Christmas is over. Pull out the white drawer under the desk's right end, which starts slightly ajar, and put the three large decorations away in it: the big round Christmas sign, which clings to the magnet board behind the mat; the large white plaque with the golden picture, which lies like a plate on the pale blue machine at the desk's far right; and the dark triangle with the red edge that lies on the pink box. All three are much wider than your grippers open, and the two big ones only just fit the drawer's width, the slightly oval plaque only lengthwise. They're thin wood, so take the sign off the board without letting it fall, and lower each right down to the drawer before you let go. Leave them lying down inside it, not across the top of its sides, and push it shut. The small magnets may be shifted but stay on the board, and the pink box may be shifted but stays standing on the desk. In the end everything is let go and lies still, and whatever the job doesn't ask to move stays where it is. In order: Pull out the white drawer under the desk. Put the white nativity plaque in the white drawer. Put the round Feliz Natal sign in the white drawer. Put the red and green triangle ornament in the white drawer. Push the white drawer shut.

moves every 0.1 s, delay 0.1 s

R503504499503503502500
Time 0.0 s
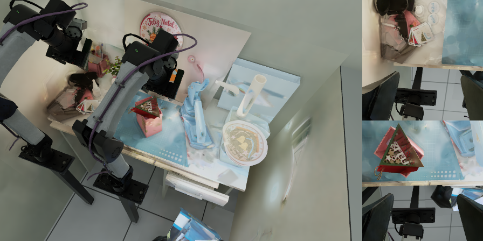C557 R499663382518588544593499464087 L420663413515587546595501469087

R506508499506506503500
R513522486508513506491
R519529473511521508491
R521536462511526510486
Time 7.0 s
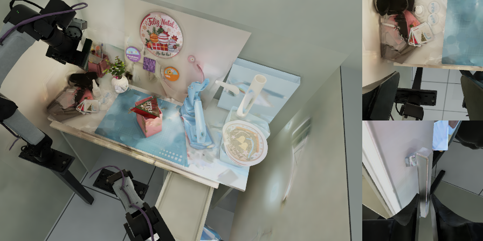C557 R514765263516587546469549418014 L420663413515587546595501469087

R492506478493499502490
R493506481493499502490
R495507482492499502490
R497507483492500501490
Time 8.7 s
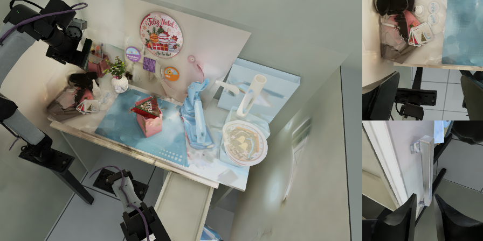C557 R514757260518587545465549420023 L420663413515587546595501469087

R545449539519523481500
R549450549523523481506
R554448550523522480500
R562448549520516480500
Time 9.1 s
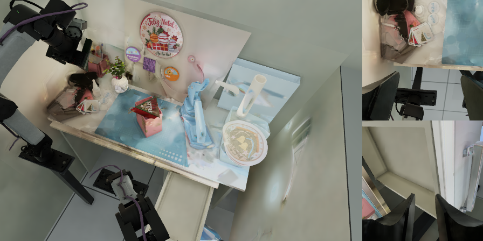C557 R523746270541574554457568440028 L420663413515587546595501469087

R566447548518510480500
R569448545515505481500
R569450545514501481500
R568450546514499482500
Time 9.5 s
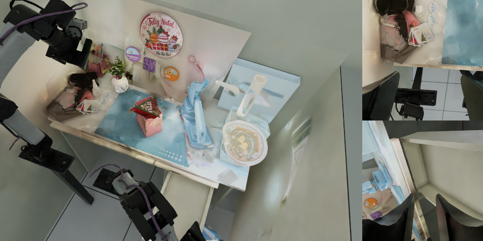C557 R541734286554556562463583458029 L420663413515587546595501469087

R566449547514498483500
R564447547514497483505
R562445546514496483505
R559445544513496483500
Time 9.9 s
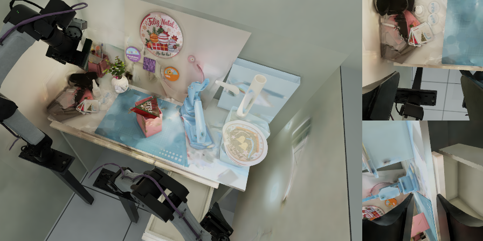C557 R559724302557541572472591470032 L420663413515587546595501469087

R557446542512496483500
R551450539511496484500
R546452536510496484500
R537457533509496483500
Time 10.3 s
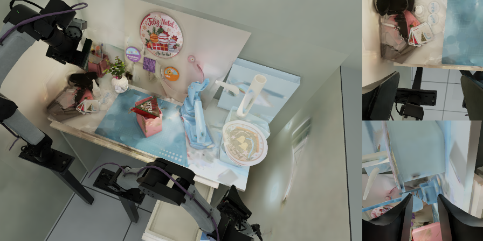C557 R574716316557526578480596482033 L420663413515587546595501469087

R531463531509496484500
R523472529508495485500
R519480527508495486500
R511490523506496490500
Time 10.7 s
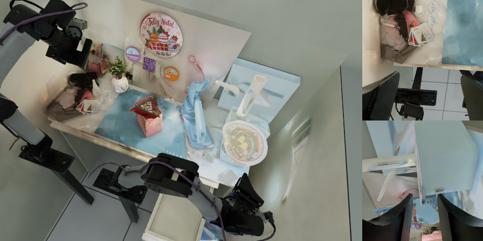C557 R584707324557513581489599492033 L420663413515587546595501469087

R504496519505496493500
R501494513502497493500
R500494510500498493500
R499495509499499494500
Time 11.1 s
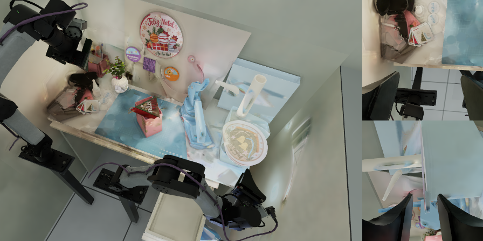C557 R586707328555506583491600498033 L420663413515587546595501469087

R498497509499499494500
R498499509498498495500
R498499509498498495500
R499499507498499495500
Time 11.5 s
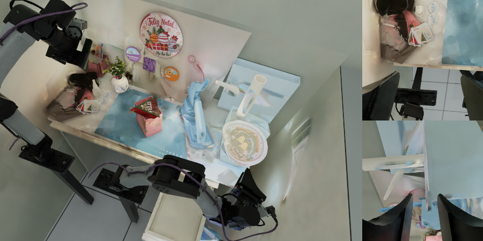C557 R586706328555505583492600499033 L420663413515587546595501469087

R499499504498499495500
R500499501499500496500
R501498499
hold
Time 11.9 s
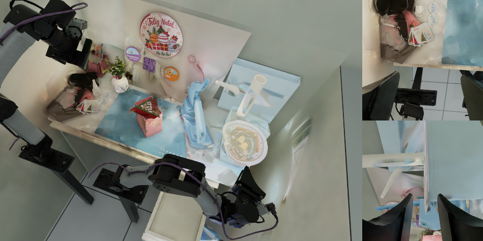C557 R585706330554504584496600498033 L420663413515587546595501469087

hold
hold
hold
hold
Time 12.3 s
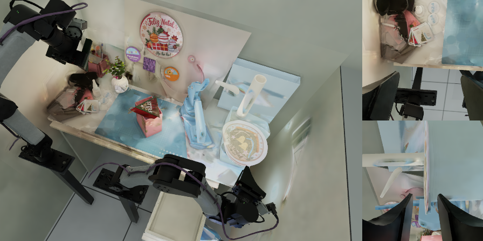C557 R585705330554503584497600498033 L420663413515587546595501469087

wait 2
R507501504500502501500
R513502508500503501500
R523503518
R532502526
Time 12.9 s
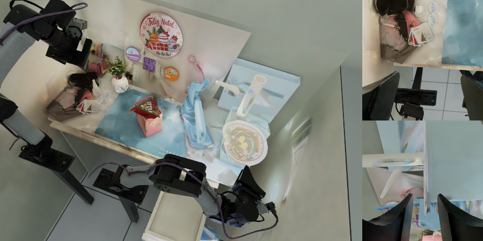C557 R586707332554504584495600498033 L420663413515587546595501469087

R532497524499502498500
R527493519499501497500
R518493507499502498500
R514494499499504498500
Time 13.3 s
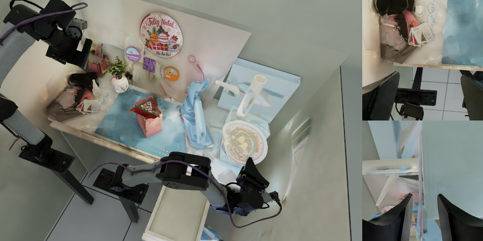C557 R592708341551504586495600498033 L420663413515587546595501469087

R510495496499504499467
R510495496499504499467
R509495497499503499482
R508498497499503499500
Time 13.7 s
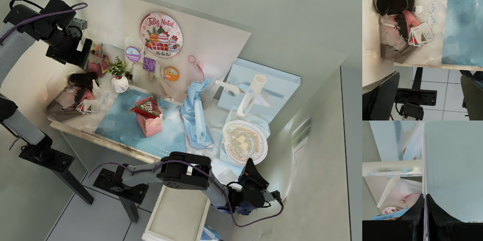C557 R593707341551504586495600499002 L420663413515587546595501469087

R508498497499503499500
R508498497499503499500
R503495496
R498492494500501501499
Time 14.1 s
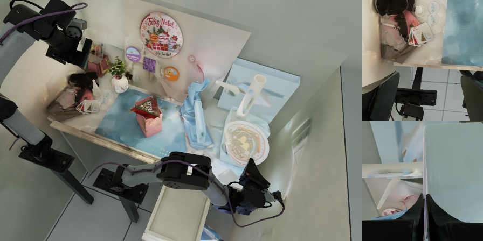C557 R594707341553504585496600498002 L420663413515587546595501469087

R489482487499502501499
R481472480498504500499
R466466465497510499499
R455461451496516497499
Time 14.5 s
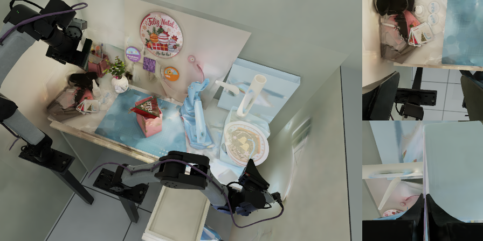C557 R592706338555506584493600498002 L420663413515587546595501469087

R446461445495519496499
R442463446494519496499
R439471452494516497499
R438479456493513498499
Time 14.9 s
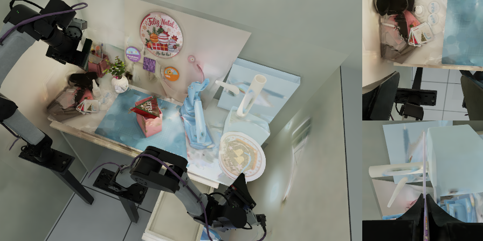C557 R577699319572510569491599496002 L420663413515587546595501469087

R441490461493508498499
R443498466492503499499
R447503475493498499499
R449504482494495500499
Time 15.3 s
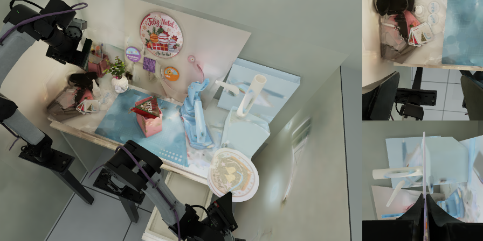C557 R563698302582516555488599489002 L420663413515587546595501469087

R455501488494494499499
R460495489494494497499
R461495491495494497499
R462497492496494497499
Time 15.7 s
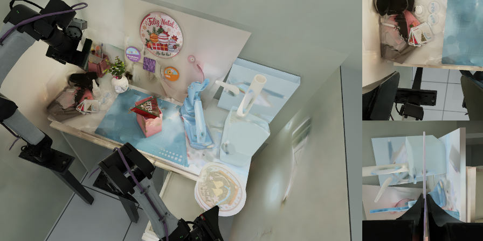C557 R552703292582525552484597480002 L420663413515587546595501469087

R460504493497494499499
R457511496497494500499
R453519499494495501499
R450525500489495501499
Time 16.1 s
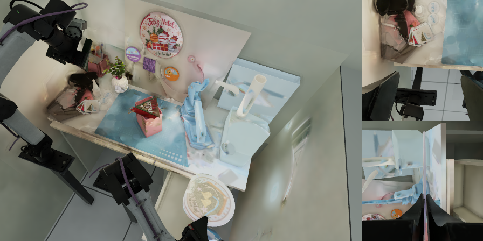C557 R542708284580532552483594469002 L420663413515587546595501469087

R450532502484495501499
R451539503481495502499
R461532509489497502499
R472520512496499501499
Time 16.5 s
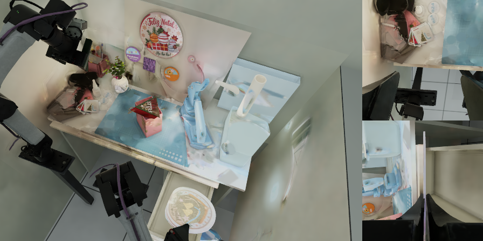C557 R528720281577544547481585451002 L420663413515587546595501469087

R486505510
R493498509502501498499
R497494508503502497499
R499492508504502497499
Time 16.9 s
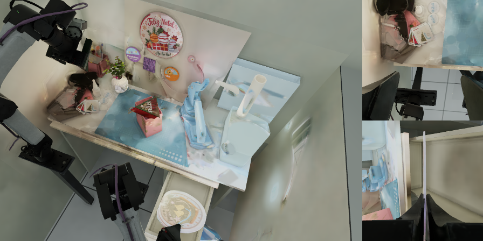C557 R523725282574549546480582446002 L420663413515587546595501469087

R499492508504502496499
R499491507504502496499
R500490506504503496499
R502489504503502496499
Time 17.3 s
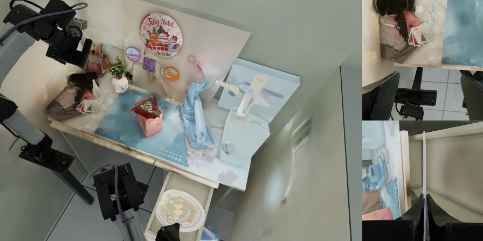C557 R522726283574549546480582447002 L420663413515587546595501469087

R503489503502502497499
R502491502502501498499
R501494502
R500497503
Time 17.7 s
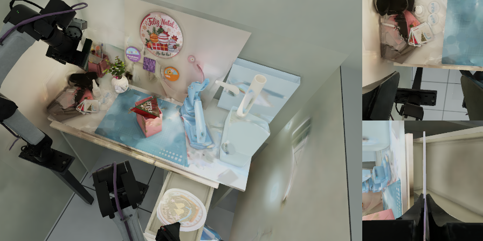C557 R522723283576546546482583447002 L420663413515587546595501469087

hold
hold
hold
hold
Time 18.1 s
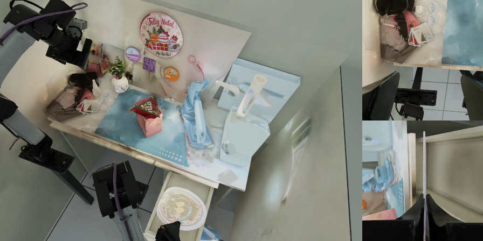C557 R522723284576545546482584449002 L420663413515587546595501469087

hold
hold
R504505500497501500499
R507509501494501500499
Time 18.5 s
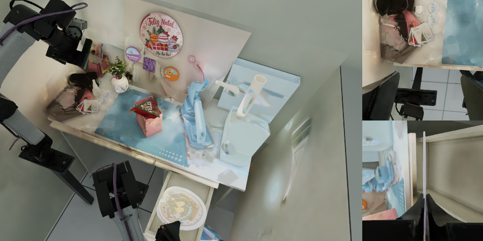C557 R522723284576545546481584450002 L420663413515587546595501469087

R512516511491501501499
R517520520489500502499
R520523525489499502499
R522525521488501501499
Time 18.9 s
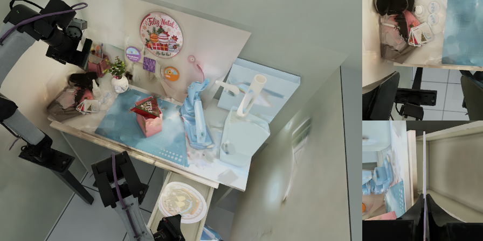C557 R524726292576547546479583449002 L420663413515587546595501469087

R522527514488502500499
R522527510489503499499
R522525507490503498499
R522523506490504496499
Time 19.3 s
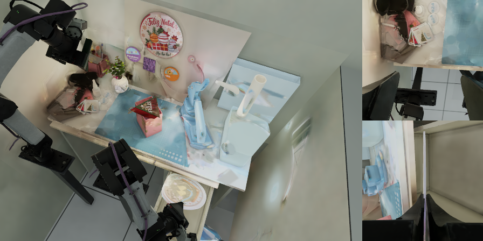C557 R526733304573550546477582447002 L420663413515587546595501469087

R522521506490503496499
R522520505490503495499
R516518504492502497499
R509518504495501499499
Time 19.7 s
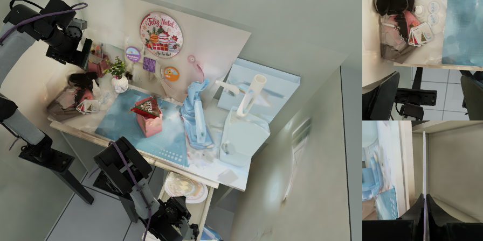C557 R529738311574550545478581446002 L420663413515587546595501469087

R507513499495501499499
R506510497495501499499
R501514495493499502514
R497520494492498506506
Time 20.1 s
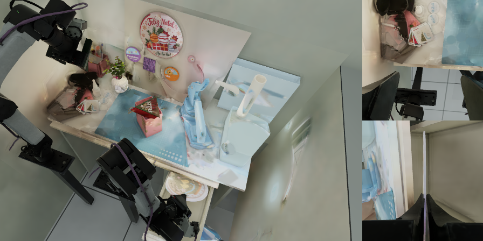C557 R530740312574550545478581446003 L420663413515587546595501469087

R495527491489495509510
R496531486487492511500
R499534481484490511510
R499536480482489511506
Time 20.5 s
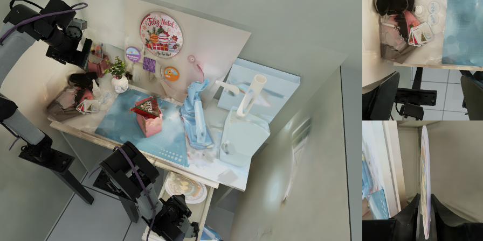C557 R529745311568557545473577443014 L420663413515587546595501469087

R498539482482489512510
R497540483482489513507
R498541484483490513510
R499541485483490514507
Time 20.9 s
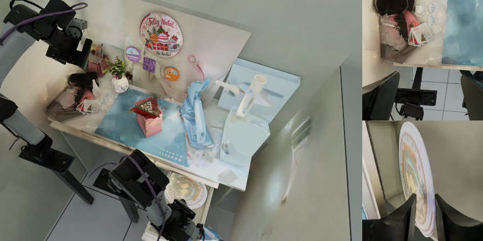C557 R529753308558569544471568432025 L420663413515587546595501469087

R498542488484490515513
R497542490485490515509
R491532488489491512506
R486522486493492509500
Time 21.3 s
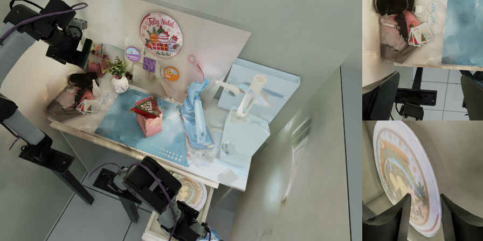C557 R529762306545579541469557424038 L420663413515587546595501469087

R485502482495494506500
R487488479496495504500
R487471487497492504500
R490455496497488503500
